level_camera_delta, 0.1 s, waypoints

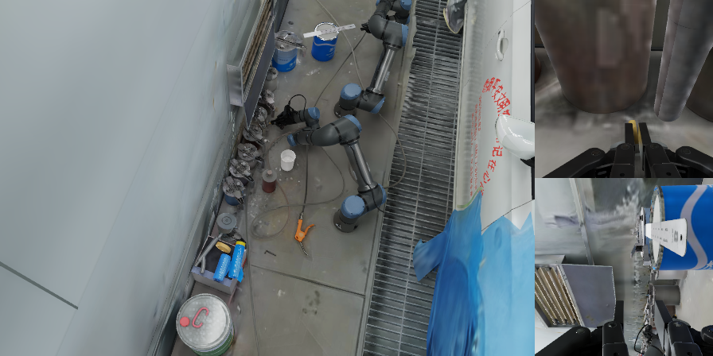R 668 2235 2249, -96 -2 -28, -2 100 -1, 28. L 83 2465 1650, -82 56 15, 18 0 98, 7. Camera 2482, 2 89 45, 100 -2 0

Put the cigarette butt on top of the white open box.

R500499500501499499501 L501499501500500500494
